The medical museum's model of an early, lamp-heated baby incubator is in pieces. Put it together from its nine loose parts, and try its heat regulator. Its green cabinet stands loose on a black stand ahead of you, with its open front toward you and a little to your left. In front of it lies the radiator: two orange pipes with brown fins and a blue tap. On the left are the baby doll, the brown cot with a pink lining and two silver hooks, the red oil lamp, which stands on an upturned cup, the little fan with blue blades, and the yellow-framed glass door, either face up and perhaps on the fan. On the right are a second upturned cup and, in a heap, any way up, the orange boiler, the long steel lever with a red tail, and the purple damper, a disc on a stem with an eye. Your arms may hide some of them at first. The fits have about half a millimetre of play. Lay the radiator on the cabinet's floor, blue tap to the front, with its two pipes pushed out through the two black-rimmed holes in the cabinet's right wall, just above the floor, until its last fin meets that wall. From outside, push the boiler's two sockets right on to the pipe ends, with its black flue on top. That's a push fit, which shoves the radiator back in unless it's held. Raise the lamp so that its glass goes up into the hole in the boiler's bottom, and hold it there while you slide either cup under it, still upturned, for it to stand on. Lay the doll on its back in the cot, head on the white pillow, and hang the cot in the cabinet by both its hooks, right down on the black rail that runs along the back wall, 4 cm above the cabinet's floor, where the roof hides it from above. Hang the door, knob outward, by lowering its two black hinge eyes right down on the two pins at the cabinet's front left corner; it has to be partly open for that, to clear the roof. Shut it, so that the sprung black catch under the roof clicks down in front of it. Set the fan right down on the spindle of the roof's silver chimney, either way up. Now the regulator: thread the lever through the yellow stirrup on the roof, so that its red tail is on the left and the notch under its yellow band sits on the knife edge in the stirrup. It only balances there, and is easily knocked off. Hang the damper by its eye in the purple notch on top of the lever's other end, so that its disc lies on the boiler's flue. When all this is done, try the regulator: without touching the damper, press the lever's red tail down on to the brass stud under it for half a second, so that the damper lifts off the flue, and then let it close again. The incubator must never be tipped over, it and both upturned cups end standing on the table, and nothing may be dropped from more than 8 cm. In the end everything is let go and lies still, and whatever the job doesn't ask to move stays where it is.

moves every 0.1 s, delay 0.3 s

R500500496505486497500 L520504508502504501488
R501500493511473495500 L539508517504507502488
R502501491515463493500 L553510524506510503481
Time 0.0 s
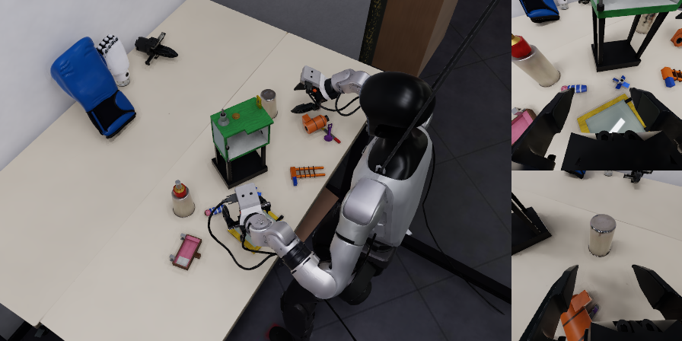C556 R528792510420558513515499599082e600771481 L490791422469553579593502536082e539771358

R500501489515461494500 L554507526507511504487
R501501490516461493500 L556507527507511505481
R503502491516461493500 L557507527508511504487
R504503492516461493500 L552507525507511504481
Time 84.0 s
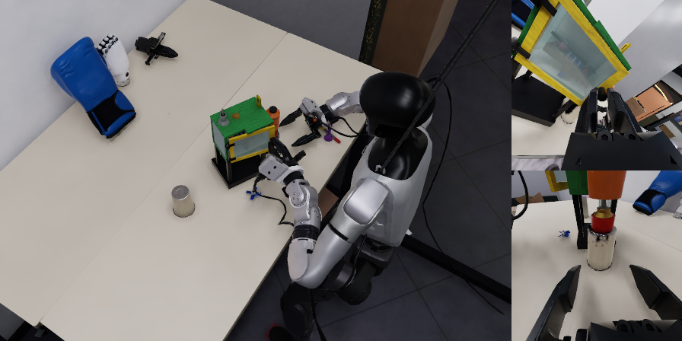C556 R522798481413529460458501591075e599758490 L510765451457497590562427527013e528767364

L499501506499494500490
L498501507500493500490
L498501507500493500490
L500501504499496500490
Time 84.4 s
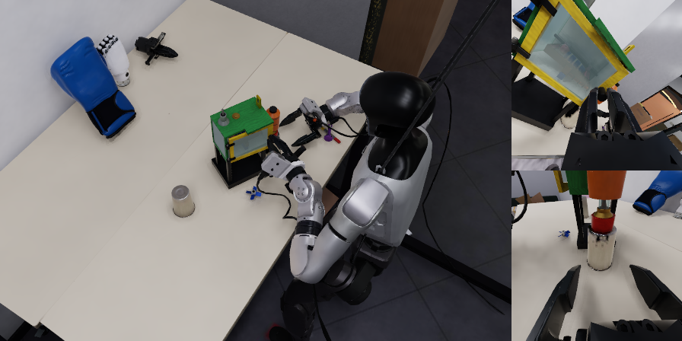C556 R522798481413529460458501591075e599758490 L509765454449497586560427533013e529771368

L501501501
L501501501
L502501501
L502501501
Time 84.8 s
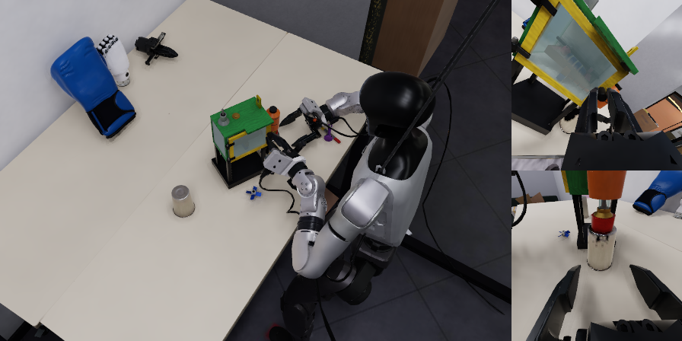C556 R522798481413529460458501591075e599758490 L508765455444496583558427536013e530774372

L502501501
hold
hold
hold
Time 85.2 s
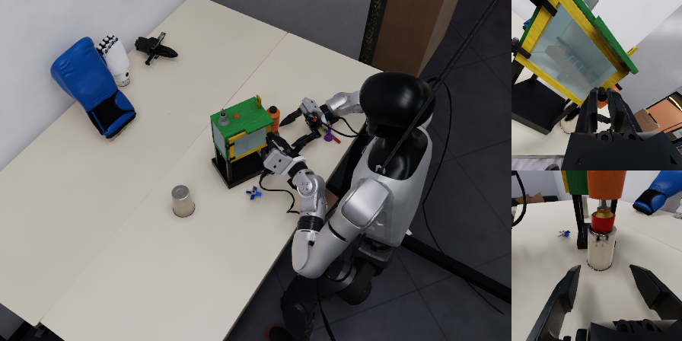C556 R522798481413529460458501591075e599758490 L508765455443497582558427537013e530774372

R506500505510489497494 L501501501500501500528
R512499510520477495494 L501501501500501500528
R517501515527470494490 L500499500501500500522
R520504515527468493493 L499497499502500500505
R520504516527468493489 L504497490
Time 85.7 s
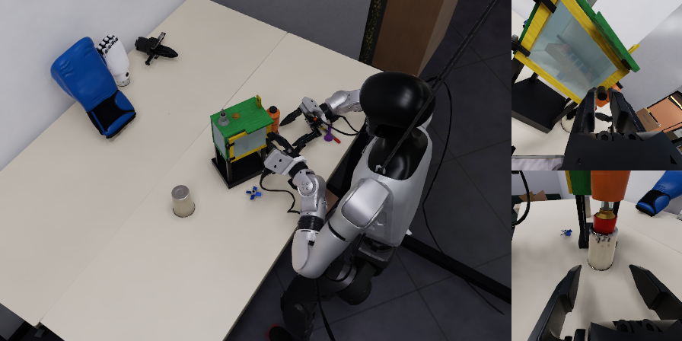C556 R522797482417532455452496587072e598757490 L508766456444498583558428538027e530774372

R520503517528468493492 L510499481
R521503516528468493489 L514498475
R521504517528468493492 L517496476
R521503517528468493489 L504508478495511510505
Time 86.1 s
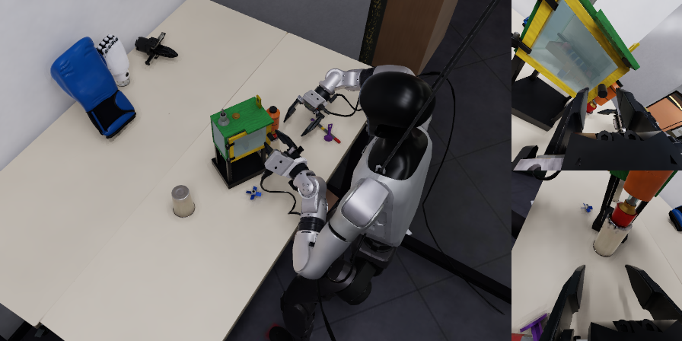C556 R527795487440554441422476557059e593753493 L509767454444498583557427537040e531774370

R521503518528468493493 L492521480488521519505
R521502518528468492489 L481534479482526523507
R521503518527467492492 L479535481483527522505
R520502518527467492489 L477538480482527522507
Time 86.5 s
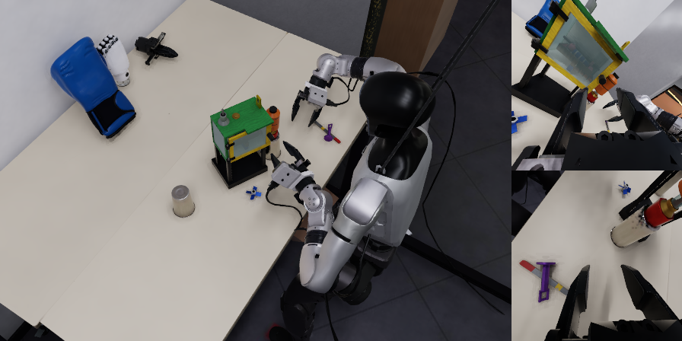C556 R533795491467577445406470513046e586749493 L513769446451498587566433536043e533769361

R520501519527467493493 L476540478481527523505
R518501517525471493489 L475541476479527524508
R516500516523474494492 L475543474478527525506
R511500512517481496500 L477540476480524522508
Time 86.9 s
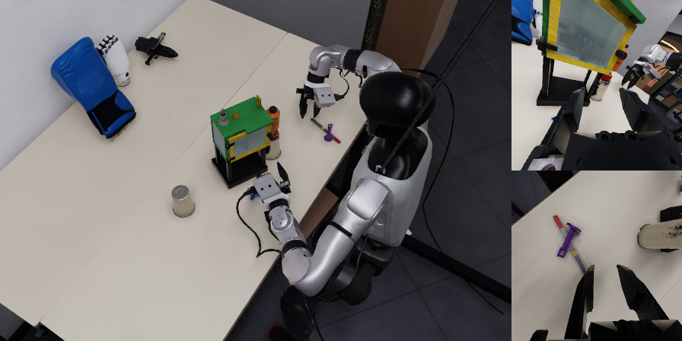C556 R538795496492593465408480467033e581745494 L507780440482507598590462519051e526756356

R508499510513486498500 L479536478482521519505
R503498505507493499500e500490501 L482526481487515515500
R500497503503497500500e499490501 L484518485490510512500
R501500502 L489509490495504507500
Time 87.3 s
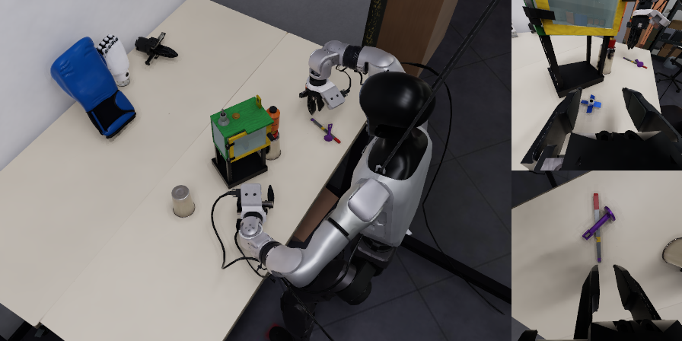C556 R544795500505599488421497439024e581742494 L501794433511528595599489492061e522755361

R502502501 L492502495498501504500
R500500502 L494498497
R499499502 L494497498
R499499502 L494497499
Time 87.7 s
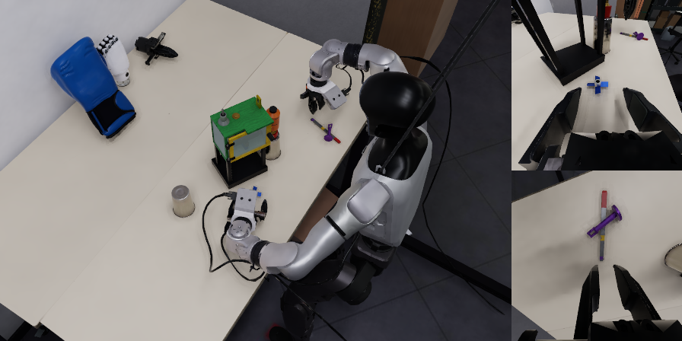C556 R544795501506600492424500435024e581740494 L498800430519540590598499479062e520757365

L494497499
L494497499
L495497499
L496498499
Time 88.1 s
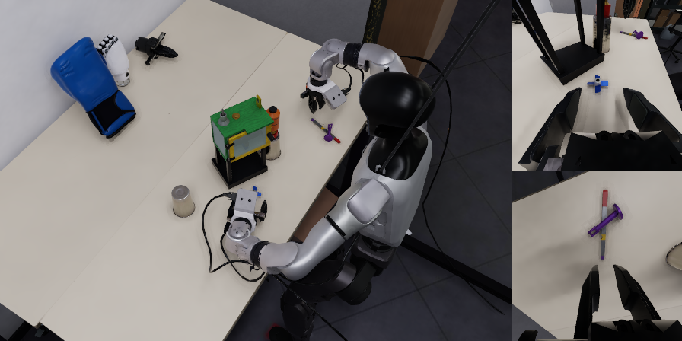C556 R544795501506600493424500435024e581740494 L498800429519540590598500479062e520757365

L498498500
hold
hold
hold
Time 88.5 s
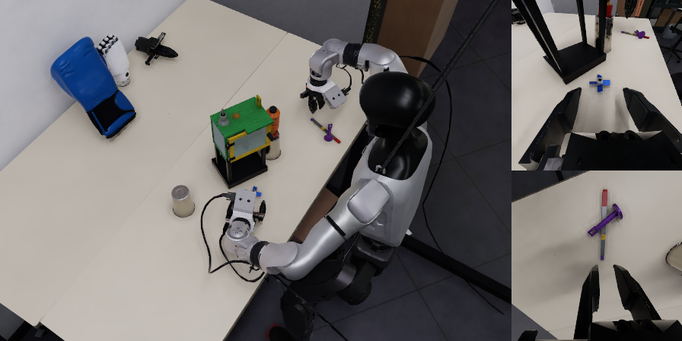C556 R544795501506600493424500435024e581740494 L497800429518540590598501480062e520757365

hold
R500514499 L502510510
R501528499 L505519521
R502535499 L508523527
R501532501 L509521526
R500519502 L506513515
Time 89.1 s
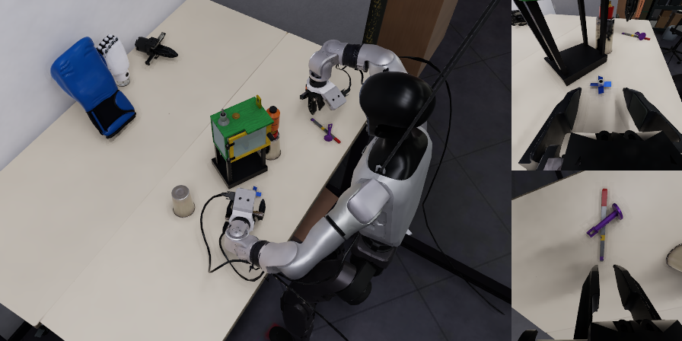C556 R544797501506599492424500435024e581741494 L497801431518539590598501480062e520758366

R500508502 L504509506
R501501502 L502505500
L503504501
L505502502499502499460
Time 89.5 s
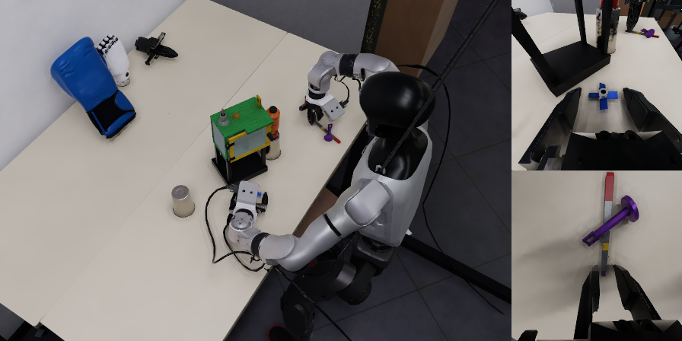C556 R544807500506600493424500435024e579746493 L499806439518539590598501481062e519762372

L505502502499502499460
L504502501499502499460
L502502501500501500460
L501501500500501500460
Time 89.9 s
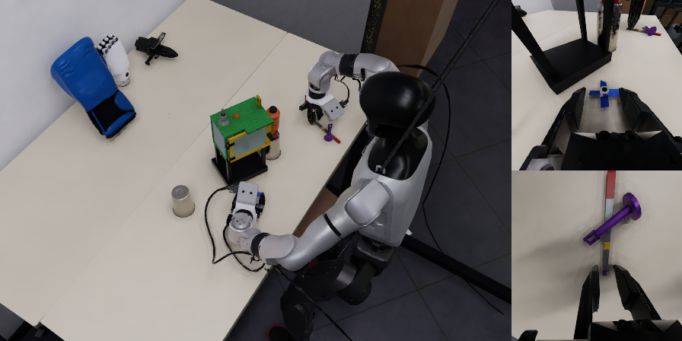C556 R544807501506600493424500435024e579746493 L498806439517540590598501481046e519762372

L501501499500500500460
R500500501500499500476 L501486499
R500500500500499500476 L501471499
R500500500500499500488 L500474500
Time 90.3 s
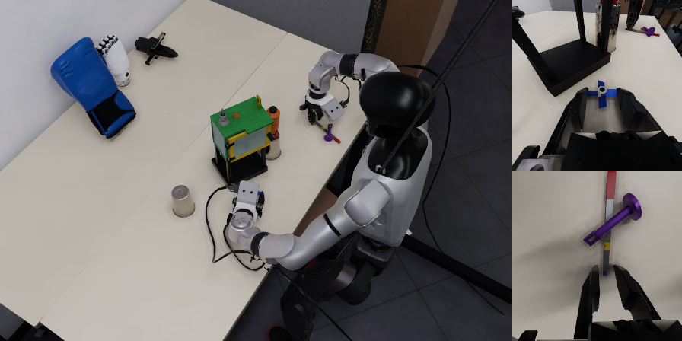C556 R544807501506600493424500435024e580746493 L499806439518539590598501480042e519762372

R499500500500500500493 L501484505
R499500500500500500493 L500493505
R499500500500500500493 L497494503
L497494502
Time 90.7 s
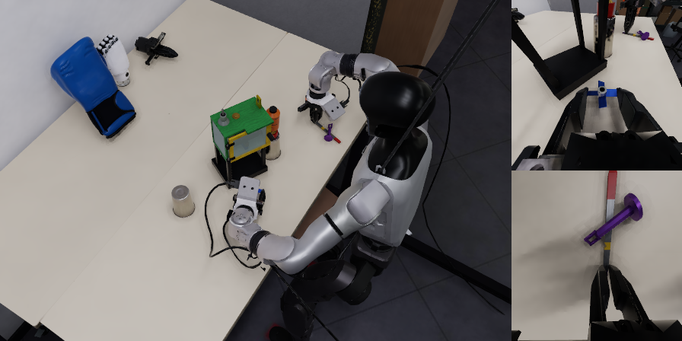C556 R545807501506600493424500435008e580746493 L500801438519542589598500479042e518758368

L496495502
L497496501
R506500505 L498497501
R513500510
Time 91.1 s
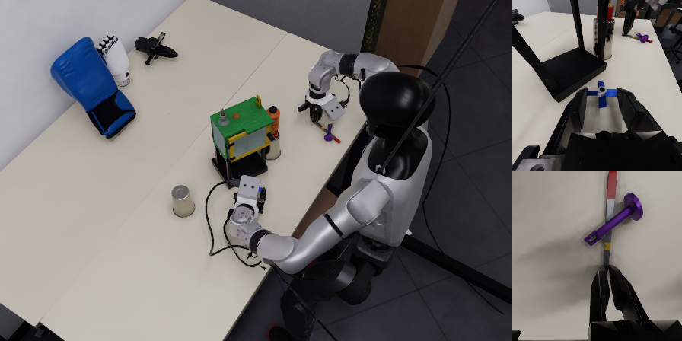C556 R544807501506600493424500435008e580746493 L500800439519541589598500479042e518758368

R518499515
R520499518
R520500517
R521500517
